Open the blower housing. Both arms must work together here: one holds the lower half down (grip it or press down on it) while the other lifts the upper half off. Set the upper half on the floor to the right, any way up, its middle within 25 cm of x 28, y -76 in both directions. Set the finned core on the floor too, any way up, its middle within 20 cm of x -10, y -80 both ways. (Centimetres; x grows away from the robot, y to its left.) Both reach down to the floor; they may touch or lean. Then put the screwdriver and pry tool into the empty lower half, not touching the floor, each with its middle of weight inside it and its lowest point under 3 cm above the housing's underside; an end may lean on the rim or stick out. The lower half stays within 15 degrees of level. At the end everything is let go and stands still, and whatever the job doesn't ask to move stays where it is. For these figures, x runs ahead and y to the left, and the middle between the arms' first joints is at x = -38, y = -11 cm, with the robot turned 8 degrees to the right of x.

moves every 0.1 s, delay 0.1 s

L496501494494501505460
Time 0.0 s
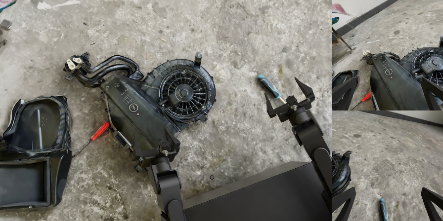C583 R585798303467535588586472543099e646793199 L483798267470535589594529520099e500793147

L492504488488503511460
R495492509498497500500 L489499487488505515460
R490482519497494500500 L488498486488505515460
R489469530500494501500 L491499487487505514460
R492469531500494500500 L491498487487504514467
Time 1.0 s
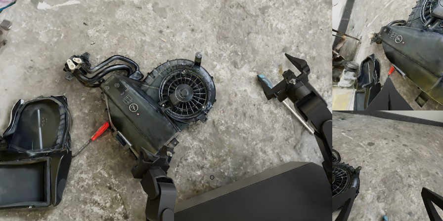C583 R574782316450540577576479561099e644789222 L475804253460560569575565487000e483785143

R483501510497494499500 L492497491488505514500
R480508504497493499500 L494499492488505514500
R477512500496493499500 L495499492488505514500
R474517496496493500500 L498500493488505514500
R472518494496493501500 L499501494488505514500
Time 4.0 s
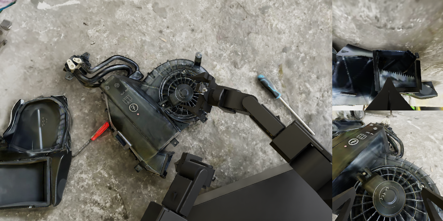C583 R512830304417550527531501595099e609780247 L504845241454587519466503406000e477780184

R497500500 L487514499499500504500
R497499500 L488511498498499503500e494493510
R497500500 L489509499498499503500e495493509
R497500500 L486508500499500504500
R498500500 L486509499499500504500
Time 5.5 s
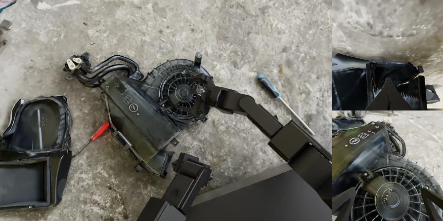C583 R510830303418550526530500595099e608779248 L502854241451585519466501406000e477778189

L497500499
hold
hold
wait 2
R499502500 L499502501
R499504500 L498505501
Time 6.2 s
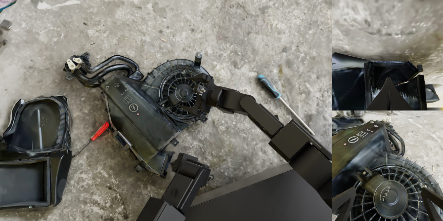C583 R511830303418550526530500595099e608778249 L501854241451585518466501406000e476777189

R499507500 L497505501
R498508499 L496505501
R497508499 L496506502
R497507498 L497505502
R495507496 L497506501
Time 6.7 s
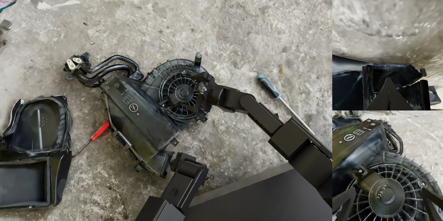C583 R512833305418550527531500595099e608777250 L499857241451585518466501406000e476777190

R492507495 L498506502
R491507494 L498505502
R491506494 L499505503
R492507495 L499506503
R493507495 L500505503
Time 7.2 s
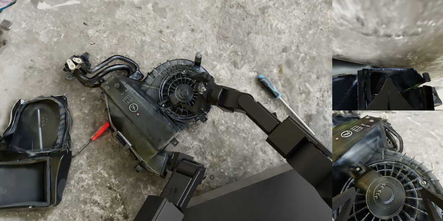C583 R512836306418550527531500595099e605776251 L497859241450585518467501406000e476776191

R493507495 L500505502
R492507494 L501506503
R493506494 L501505503
R493504494 L502504503
R493502495 L504504504
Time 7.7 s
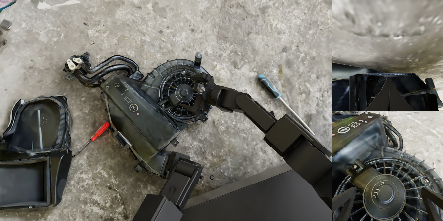C583 R512838306418550527532500595099e603774253 L494862241450585518467500406000e476776192

R493500495 L504505504
R492499494 L504505505
R492499493 L503504505
R492499493 L502504505
R493499494 L501504505
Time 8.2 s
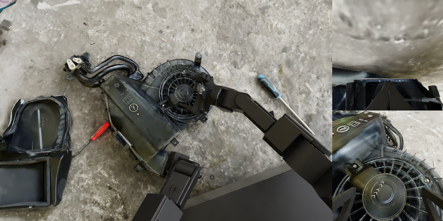C583 R511839306418550527531500595099e602774253 L494864242450585518466500406000e477776193

R500500500 L500500500
R500500500 L500500500500500500500
L502500500
hold
hold
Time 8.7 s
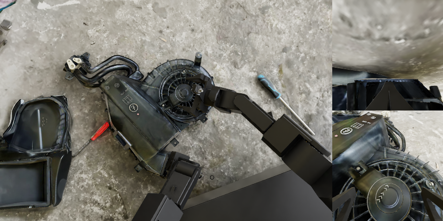C583 R510838305418550526531501595099e601774253 L494864242450585519465500406000e477776193

R500501501
R500503501
R500505501
R500506500
R500506500
R501506499
R501506500
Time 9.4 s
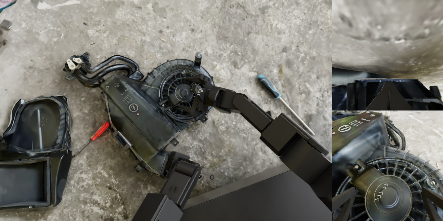C583 R510840305418550526531501595099e599772254 L494864242450585519465500406000e477776193

R500506500
R500506500
R500506500
R501507499
R502508499500501498500
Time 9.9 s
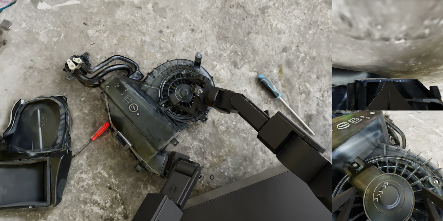C583 R509842305417549526531500595099e596770255 L494864242450585519465500406000e477776193

R502506499
R502505498
R502505497
R502505497
R502505497
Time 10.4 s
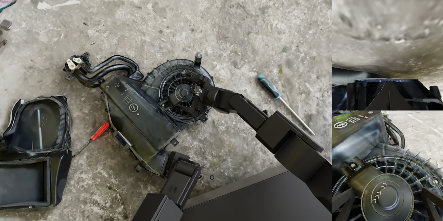C583 R509842306418549528532500595099e595769255 L494864242450585519465500406000e477776193

R502504497
R500500500500500500500
R500500500
hold
R501502499
R502502497499500499486 L501502500
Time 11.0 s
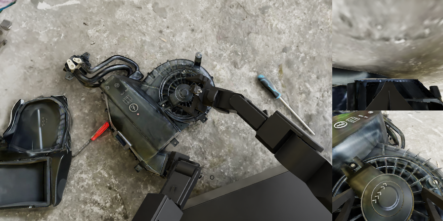C583 R509842306418550528531500595099e595769255 L494864242450585519465500406000e477776193

R504501495498500498486 L500503500
R504501497499500500460 L501503500
R507502500500501502460 L500503500
R506503498498500501460 L500503499
R504504497498501500460 L500503499
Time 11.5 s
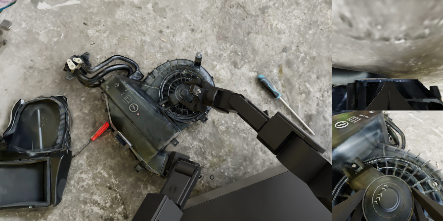C583 R509842305418551527531498595066e597770255 L494864242450585519465500406000e477776193

R504504497498500500460 L500503500
R504505496498500501460 L500503500
R505504497 L500503499
R505504497 L500503499
R502499500500501505490 L500503500
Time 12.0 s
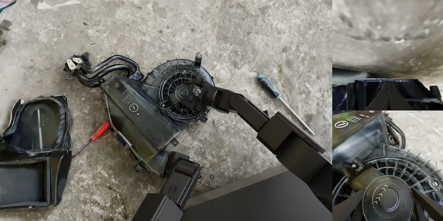C583 R509842305419551527531498595066e596770255 L494864242450585519465500406000e477776193

R498494502502500511490 L500502500
R497491505502500512490 L500503500
R494489507501501509490 L500503500
R493489506501501506490 L500503500
R492487507500501505490 L500503499
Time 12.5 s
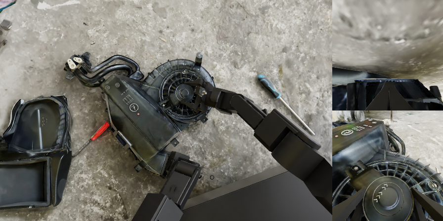C583 R509841305412540528530499595066e591766257 L494864242450585519465500406000e477776193

R491484508501501506490 L500503499
R490481510501501506490 L500503500
R490481510501501506490 L500503500
R490478511502501508490 L500503500
R489475511503501510490 L500503499
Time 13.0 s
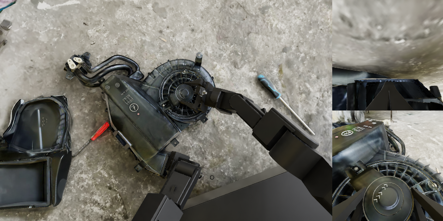C583 R509841305412539528530500595066e589764258 L494864242450585519465500406000e477776193

R489473511503501511490 L500503499
R488474511503501510490 L500503500
R488474512503501509490 L499502500
R488474512503500508490 L500503500
R488475512503500508490 L500503500
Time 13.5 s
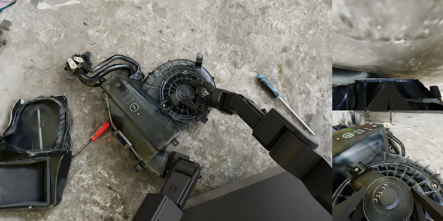C583 R510841305411536529531500595066e589764258 L494864242450585518465500406000e477776193

R488475512503500508490 L499503500
R488475512503500508490 L500503499
R488475512503500508490 L499503499
R487475512503500508490 L500503500
R487475512503500508490 L499502500
R487475512503500508490 L500503500
R488475512503500508490 L500503500
R487475512503500508490 L500503499
R487475512503500508490 L500503499
R487475512503500508490 L499503500
R486472513503500508490 L499502500
R485470515503500508490 L500503500
R483468516503500508490 L500503500
R482466517503500508490 L500503500
R481464518503500508490 L500503499
R481463519503501508490 L500503499
R481462518503501509490 L499502500
R481462518503501509490 L499502500
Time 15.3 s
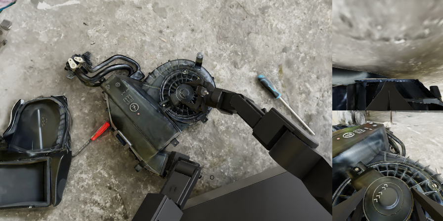C583 R510841305411537528530501595066e589763258 L494864242450585518465500406000e477776193

R481463518504501509490 L499503500
R481463518504501509490 L500503500
R481463518504501509490 L500503499
R481464518504501509490 L500503499
R483469516504501507490e500495504 L499503500
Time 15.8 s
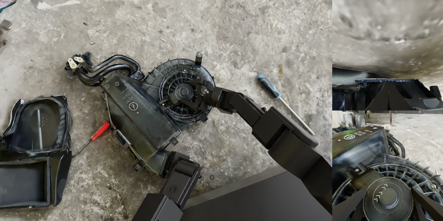C583 R509838306411535528530502595066e588763259 L494864242450585519465500406000e477776193

R486475512504501506490 L499502500
R486473514503501506490 L499503499
R486474513503501506490 L500503499
R486475513503501506490 L499503499
R486475512504501506490 L499503499
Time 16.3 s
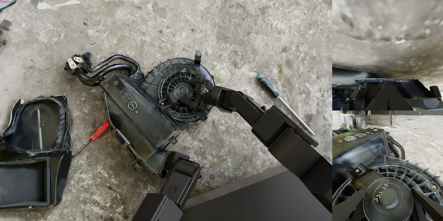C583 R508838306410535527530502595066e589762259 L494864242451585519465501406000e477776193

R486475513504501506490 L500503499
R485475513504501506490 L499503499
R484474515504501507490 L500503499
R483472515504501507490 L499503499
R484471515503501506490 L499502499
R491471509502501505490 L499502499
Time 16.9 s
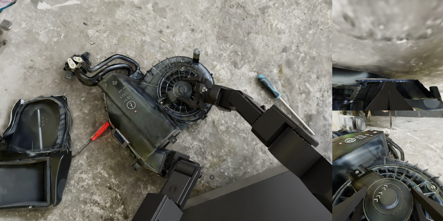C583 R507836308410534528530501595066e590763259 L494864242451585519466501406000e477776193

R495464505503501506490 L499503498
R497457501503501506490e558554467 L499502499
R501451496504501509490e556552464 L499502499
R505444495504501508490e549541467 L499502499
R506438498505500507490 L499502499
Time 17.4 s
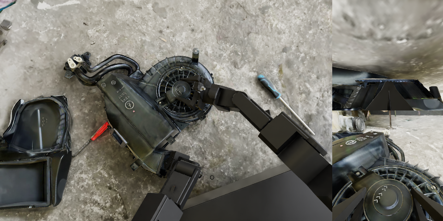C583 R506831306411536527531503595066e599773253 L494864242451585519466501406000e477776194

R508449505506501507490 L499502499
R500500500500500500490 L499503499
R500500500500500500460 L499502499
R508534489495500491460 L499502499
R511535482495499494477 L499502499
